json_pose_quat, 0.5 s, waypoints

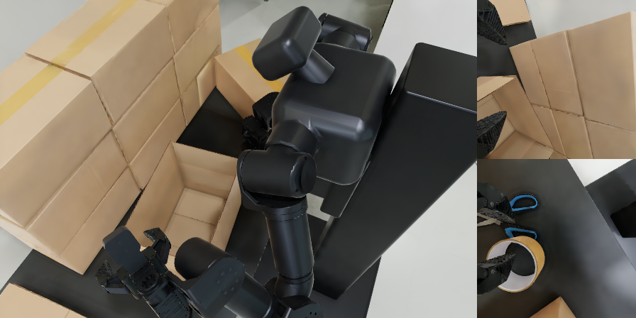R 192 -115 56, 0 -1 -100, 47 88 0, 49. L 272 443 466, 75 -31 -58, -38 -92 0, 95. Camera -87 583 1229, 25 -50 -83, -90 -43 -1
{"right": {"position": [0.192, -0.115, 0.056], "rotation": [0.001, 0.243, 0.970, -0.003], "gripper": 0.049}, "left": {"position": [0.272, 0.443, 0.466], "rotation": [0.091, 0.872, -0.173, 0.448], "gripper": 0.095}}

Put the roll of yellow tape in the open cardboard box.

{"right": {"position": [0.190, -0.114, 0.034], "rotation": [0.000, 0.244, 0.970, -0.004], "gripper": 0.000}}
